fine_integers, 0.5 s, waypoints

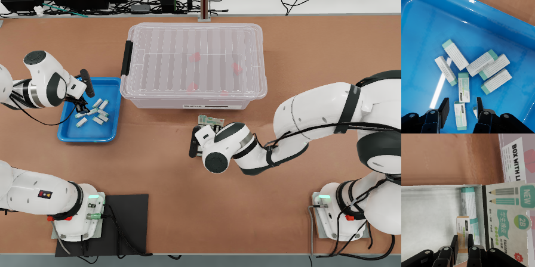R 269 -32 50, 54 -4 -84, 83 -16 54, 18. L 407 554 64, -1 -1 -100, -92 -39 1, 42. Camera -82 21 1040, 35 1 -94, 0 -100 -1
26879,-3169,5036,20536,17288,5717,1770,40663,55362,6447,26098,-17293,-69,4206

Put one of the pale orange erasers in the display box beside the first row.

27015,-3756,3312,20087,17903,5432,0,40668,55365,6442,26093,-17287,-97,4207
